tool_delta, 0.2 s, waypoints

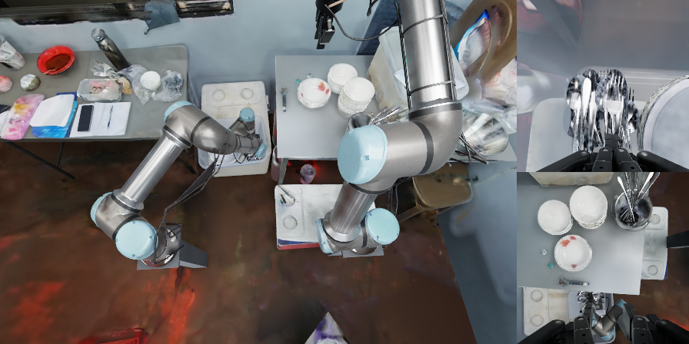R 191 609 703, 0 100 -1, 6 -1 -100, 40. L -63 1401 761, 0 100 0, -99 0 -17, 1. Camera 1076, -1 92 38, 100 1 0

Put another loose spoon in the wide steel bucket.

R500500500500500500501 L503498505500500500501
